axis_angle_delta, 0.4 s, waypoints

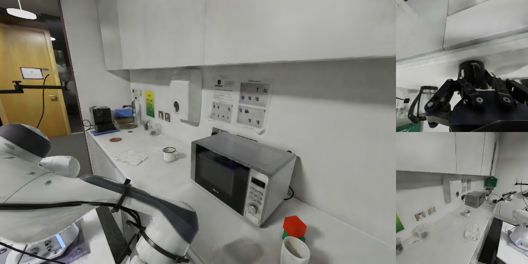R 360 -709 51, 68 -20 -71, 29 96 1, 50. Camera 97 -789 571, 64 71 -31, 75 -66 3

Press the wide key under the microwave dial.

position: -0.4 0.0 1.3; rotation: -0.51 0.86 0.06 0.4; gripper: 5.0
